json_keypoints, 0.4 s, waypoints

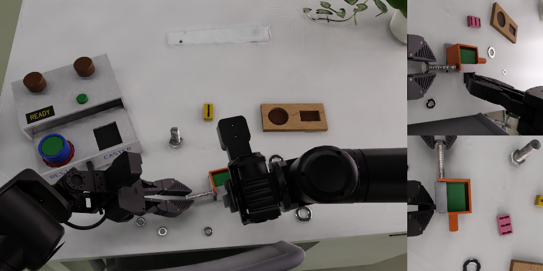R 368 -54 45, 22 4 -98, 16 -99 0, 9. L 380 58 47, 12 -76 -64, -99 -16 0, 18. Camera 147 37 767, 47 -4 -88, -8 -100 0
{"right": {"points": [341.9, -58.5, 162.6, 365.5, -39.8, 45.5, 370.2, -68.7, 45.5]}, "left": {"points": [365.5, 149.2, 123.6, 361.7, 55.1, 46.7, 399.2, 61.1, 46.9]}}

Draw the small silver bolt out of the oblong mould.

{"right": {"points": [341.8, -59.0, 162.5, 366.2, -44.7, 45.4, 369.7, -64.4, 45.4]}, "left": {"points": [361.9, 164.7, 121.9, 367.2, 72.1, 45.0, 386.9, 75.4, 45.0]}}
